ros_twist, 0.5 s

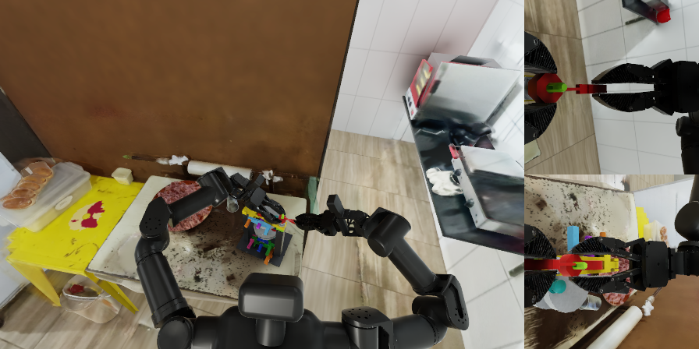R 425 -112 355, 33 80 -50, 92 -38 -1, 12. L 455 -42 331, -33 -80 -49, -92 39 -1, 32. Camera -121 26 1207, 68 1 -73, 4 -100 2

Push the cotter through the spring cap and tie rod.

right_twist: {linear: {x: 0.006, y: 0.013, z: -0.001}, angular: {x: 0.00, y: 0.00, z: 0.00}}
right_gripper: {position: 0.000}
left_twist: {linear: {x: 0.001, y: 0.000, z: 0.000}, angular: {x: 0.00, y: 0.00, z: 0.00}}
left_gripper: {position: 0.000}
